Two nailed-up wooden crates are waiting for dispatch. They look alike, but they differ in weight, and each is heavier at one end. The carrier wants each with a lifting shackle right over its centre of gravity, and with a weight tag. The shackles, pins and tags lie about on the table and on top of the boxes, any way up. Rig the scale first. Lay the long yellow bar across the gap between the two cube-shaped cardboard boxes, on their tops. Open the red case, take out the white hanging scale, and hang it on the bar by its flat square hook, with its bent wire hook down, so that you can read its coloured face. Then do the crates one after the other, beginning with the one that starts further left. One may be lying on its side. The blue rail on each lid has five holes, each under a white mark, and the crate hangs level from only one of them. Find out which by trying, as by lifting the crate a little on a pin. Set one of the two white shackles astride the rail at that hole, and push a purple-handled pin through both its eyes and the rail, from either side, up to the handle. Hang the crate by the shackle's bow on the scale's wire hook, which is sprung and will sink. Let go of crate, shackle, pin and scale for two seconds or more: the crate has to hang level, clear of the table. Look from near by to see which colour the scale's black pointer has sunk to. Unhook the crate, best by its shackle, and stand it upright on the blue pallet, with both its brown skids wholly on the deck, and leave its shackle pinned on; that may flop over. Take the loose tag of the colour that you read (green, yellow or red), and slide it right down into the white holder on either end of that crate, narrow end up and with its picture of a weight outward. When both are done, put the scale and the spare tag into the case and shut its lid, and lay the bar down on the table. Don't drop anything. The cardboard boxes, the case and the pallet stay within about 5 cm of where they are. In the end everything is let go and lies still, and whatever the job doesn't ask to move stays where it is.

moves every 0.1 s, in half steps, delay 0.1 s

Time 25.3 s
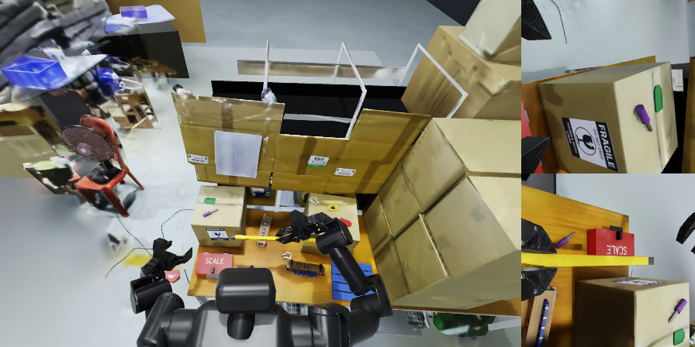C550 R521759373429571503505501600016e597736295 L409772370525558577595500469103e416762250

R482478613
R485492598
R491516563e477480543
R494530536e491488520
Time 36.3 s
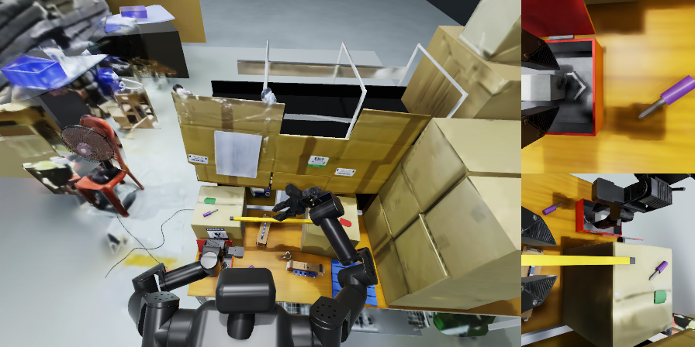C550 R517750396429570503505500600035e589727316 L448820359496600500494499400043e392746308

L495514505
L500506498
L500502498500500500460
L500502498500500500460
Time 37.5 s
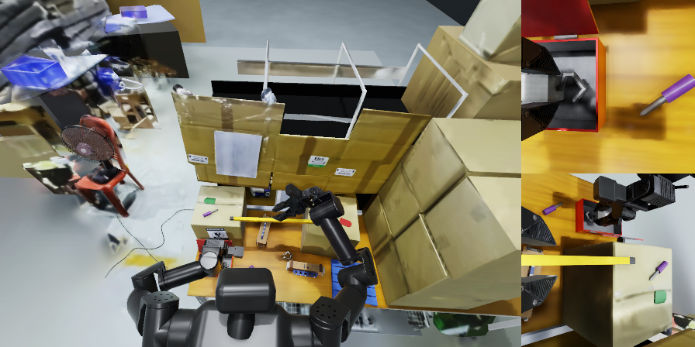C550 R517750396429570503505500600035e589727316 L447816359495600499495499400032e391744310

L499452508e485462531
L496478513
L497496505
hold
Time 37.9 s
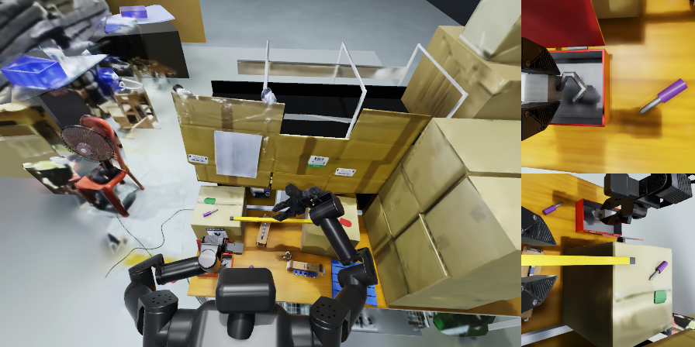C550 R517750396429570503505500600035e589727316 L447809359495600500495500400032e389739315

hold
hold
R497512484523500492524 L525484506501488482490
R494524469544498484524 L550470507501476463490
R489534449551494481519 L560462507504470455490
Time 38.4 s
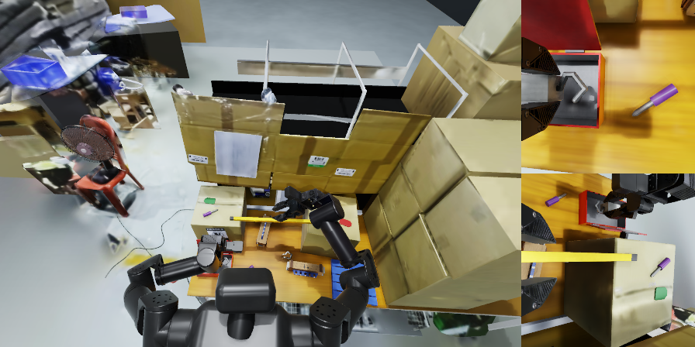C550 R517751395432572512506488599046e591728312 L450806361503600501500501400032e388740313

R486538446551496481508 L561464501502470453490
R483540440549496481500 L557464500500470453490
R481542438547496479500 L551464503500468453490
R476544437547496479500 L545466502500470455490
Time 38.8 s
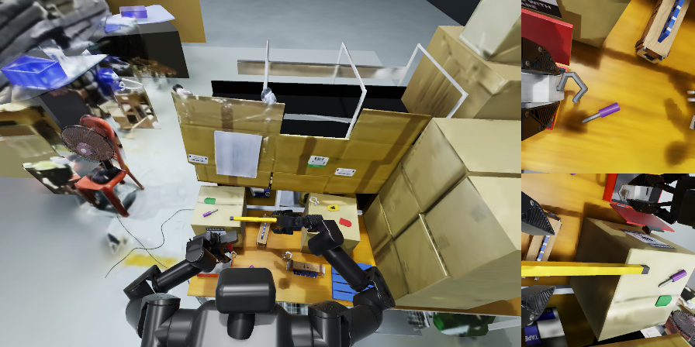C550 R515756388443571541500450587059e600732295 L462798363534594508522500402032e390748302

R469546432547496479500 L538470499500472455490
R467550431543496480500 L528476497499476464490
R465552431540496483500 L520482496499480470490
R466550437534498484500 L512490498499490484490
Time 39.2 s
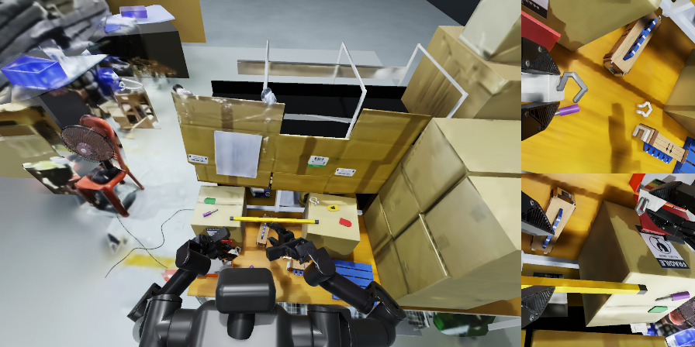C550 R511762379453559566490422562059e605733281 L468791365556581517538493408032e397757289

R467550439530498484500e482536455 L504498497499496494490
R461544444528498487500e472544456
R462550446526500487500
R460552446528500485500 Le513506492
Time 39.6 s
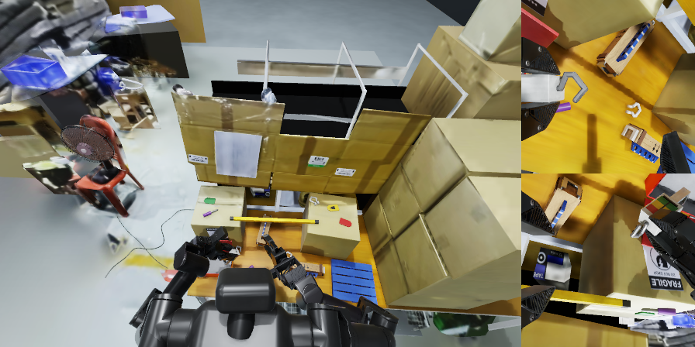C550 R505768370459544580480410539059e602739272 L469790365559578519541491409032e399759285

R455556445529500482500 Le513508492
R445562441531502478500 L505502495
R438568440534502476500 L502502498
R456552457518500487500
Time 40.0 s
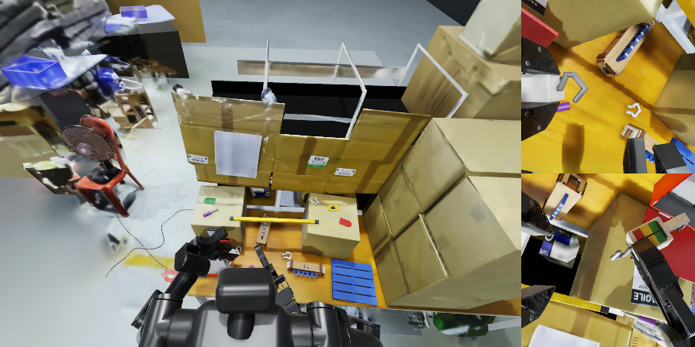C550 R497775362466526590466407514059e592749265 L469790364559578519541491409032e401760284

R484532479
hold
hold
hold
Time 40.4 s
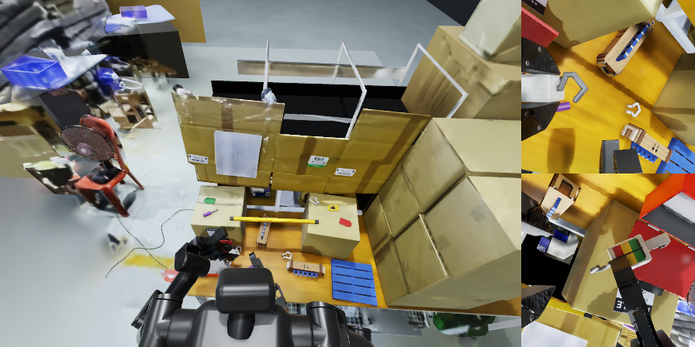C550 R493780357467524591463408510059e586753262 L469790364559578519541491409032e401760284

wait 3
R483520497511498492500 L514510501502498498490
R466538492521496482500 L529516505503494495490
R454558484520496478500 L537522501501492494490
R454558484522496478500 L539522501501494494490
R459552485521496480500 L524514500
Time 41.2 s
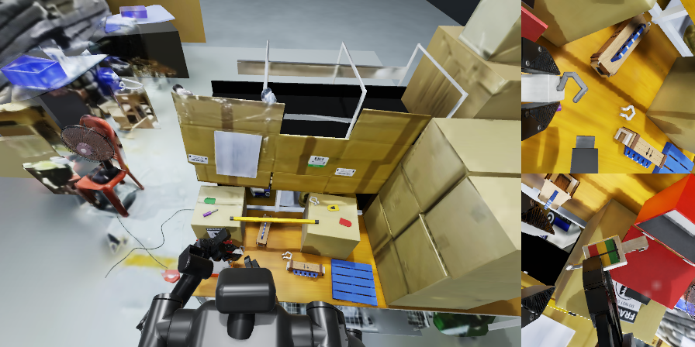C550 R487786356467514593452412496059e579757261 L475793366561576523544492411032e406762281

R467546488517496483500 L509506496
R474536491514496485500
R485524495506498491500
R487518496505500493500
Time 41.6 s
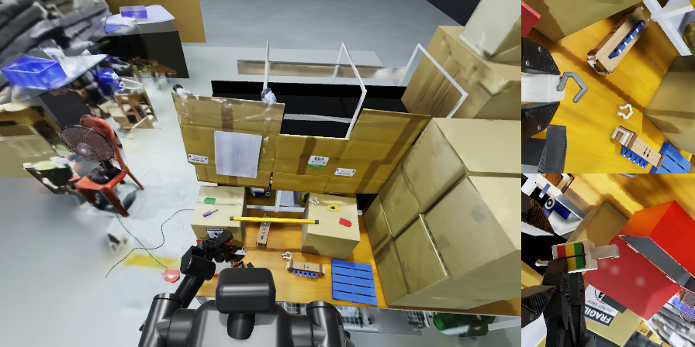C550 R481793354465506594443419484059e571761260 L477795365561576523544491411032e408763280

R485514497507500493500
R485518495507498493500
R489514496505498495500
R493512497505500495500
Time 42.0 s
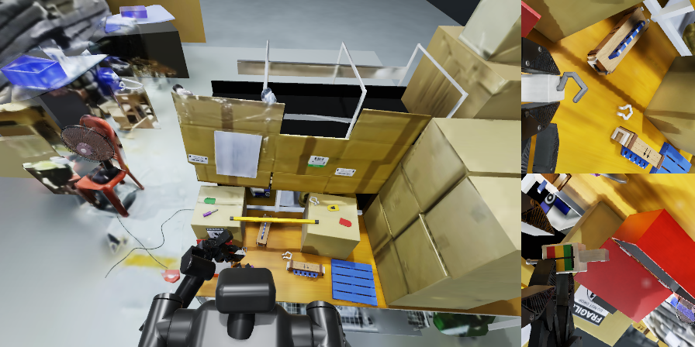C550 R478796353465503594439423480059e566763260 L477795365561576523545491411032e408763280

R493510497
R494512499504500497500
R492510499505498495500
R494508499503498495500
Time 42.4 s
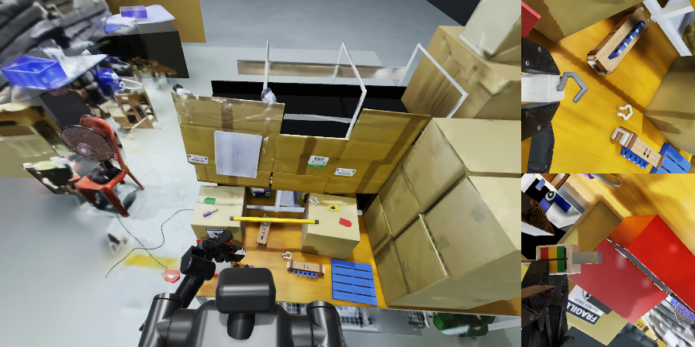C550 R477798353465501594437425477059e563763260 L477795365561576523545491411032e408763280

R498504500
hold
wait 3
R493498519504502499500
R487500531
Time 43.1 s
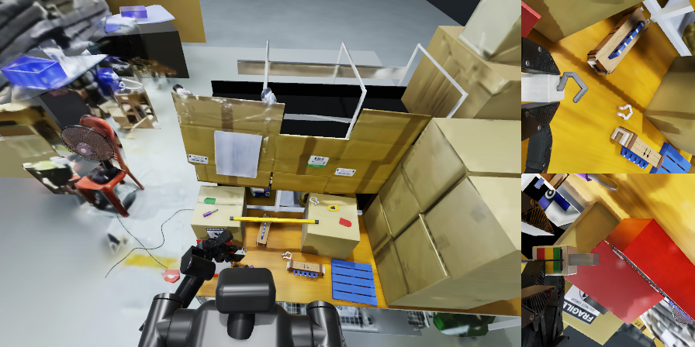C550 R476799353464501593436427476059e562764260 L477795365561576523545491411032e408763280

R488498535504504501500
R493500528
R494500521
R495500519
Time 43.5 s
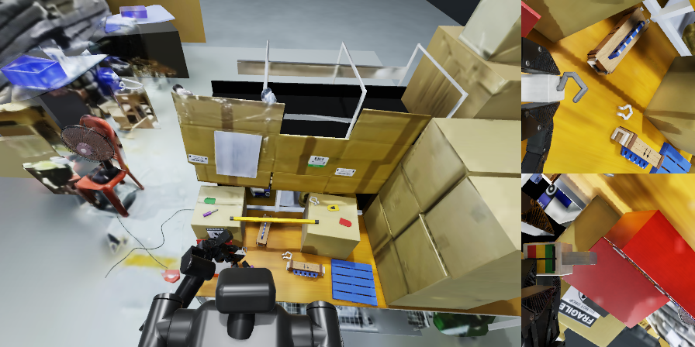C550 R474799358466498594436427476059e558765263 L477795365561576523545491411032e408763280

R495500515
R496502513
R496502511
R496502511
